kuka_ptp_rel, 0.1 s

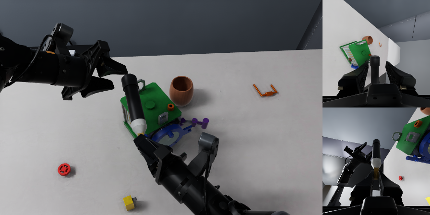R joints 71 90 -33 31 -55 63, 257 34 236, 77 63 -1, 9 -13 -99, 12. L joints -18 99 -87 -51 59 -4, 397 90 280, 34 -74 -58, 4 -61 79, 47. Camera -8 16 719, 59 -4 -81, -6 -100 0

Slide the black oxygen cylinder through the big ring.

R: PTP_REL {A1 0.00, A2 0.09, A3 -0.03, A4 -0.01, A5 -0.06, A6 0.04}
R: GRIP(0.0)
L: GRIP(47.8)
